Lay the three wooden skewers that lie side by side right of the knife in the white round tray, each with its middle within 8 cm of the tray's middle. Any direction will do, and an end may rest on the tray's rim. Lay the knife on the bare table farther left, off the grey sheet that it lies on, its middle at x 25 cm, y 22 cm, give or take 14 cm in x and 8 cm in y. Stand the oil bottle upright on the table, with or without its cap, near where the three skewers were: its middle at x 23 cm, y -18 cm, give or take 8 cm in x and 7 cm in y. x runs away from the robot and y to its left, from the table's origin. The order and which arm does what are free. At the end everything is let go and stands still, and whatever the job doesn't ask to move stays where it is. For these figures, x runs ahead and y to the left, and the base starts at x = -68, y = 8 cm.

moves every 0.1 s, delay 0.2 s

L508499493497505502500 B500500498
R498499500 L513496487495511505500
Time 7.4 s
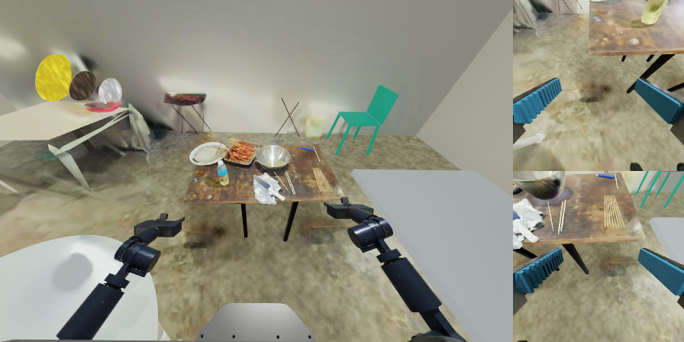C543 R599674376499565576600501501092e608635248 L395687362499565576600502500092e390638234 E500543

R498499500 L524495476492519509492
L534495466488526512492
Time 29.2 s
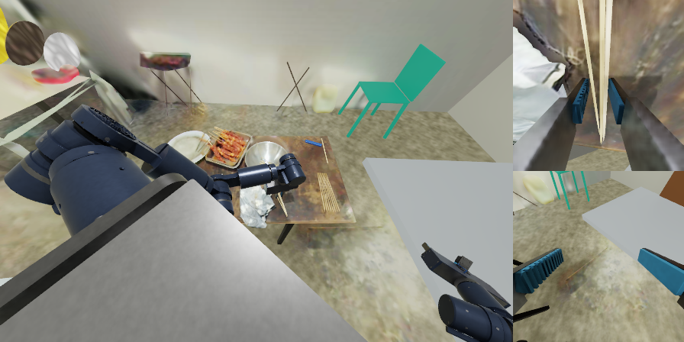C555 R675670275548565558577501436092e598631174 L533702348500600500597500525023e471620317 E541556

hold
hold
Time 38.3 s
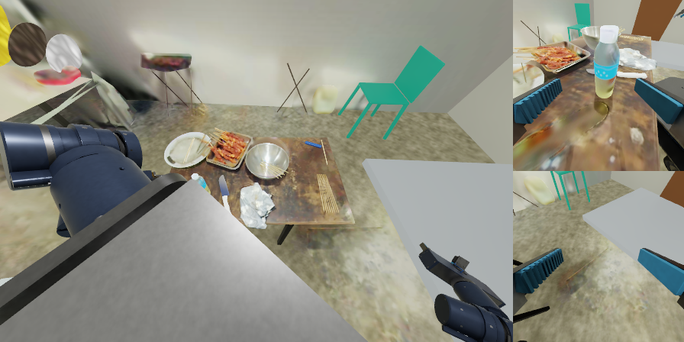C556 R670672272549565559577501436092e593632170 L405669344582542539543500410090e386618266 E541556

hold
L510505501
L521510501
L534516505
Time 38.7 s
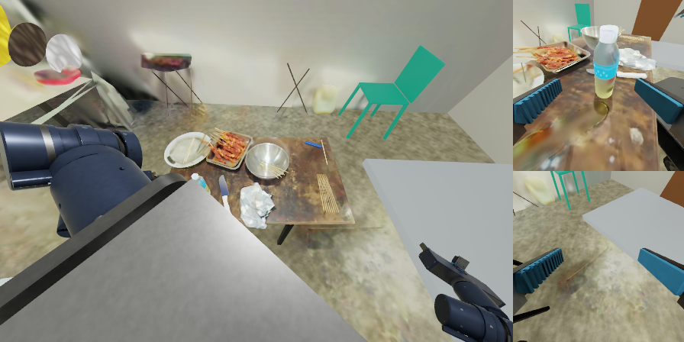C556 R670672272549565559577501436092e593632170 L406670344582542539543500410090e387618266 E541556

L542521508
L539519512
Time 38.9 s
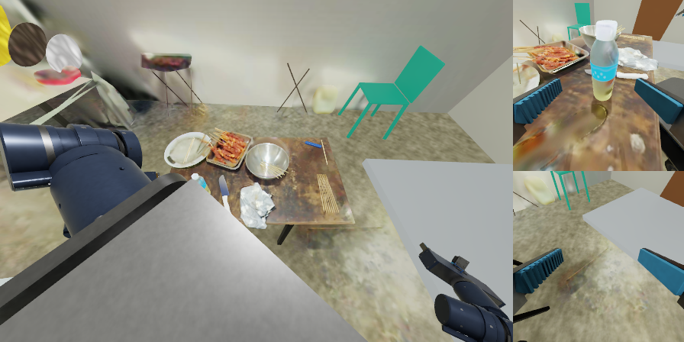C556 R670672272549565559577501436092e593632170 L413673345582542539544500410090e392620265 E541556

L534516514
L524511512
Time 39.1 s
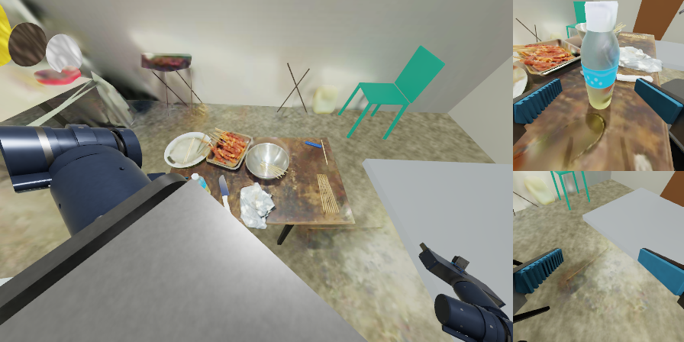C556 R670672272549565559577501436092e593632170 L422678347582542539544500410090e397623265 E541556

L516507508
L507503504500501500460
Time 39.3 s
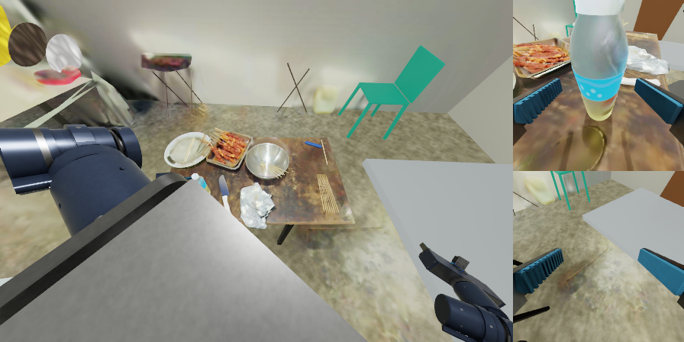C556 R670673272549565559577501436092e593632170 L426680349582542539543500410090e400624266 E541556

L502501501500501500460
L500500500500500500471
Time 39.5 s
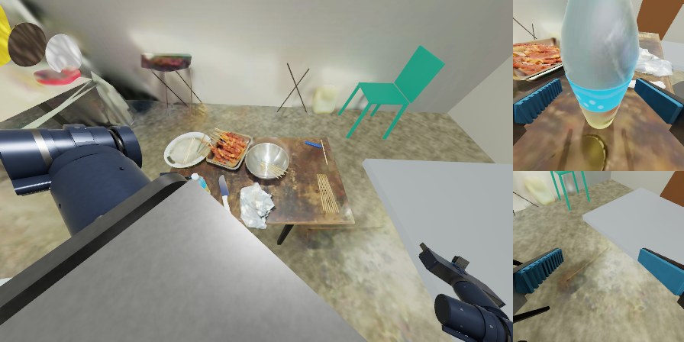C556 R670673272549565559577501436092e593632170 L429681351582542539543500410082e402625267 E541556

L500499500500500500487
L501499500500500500488
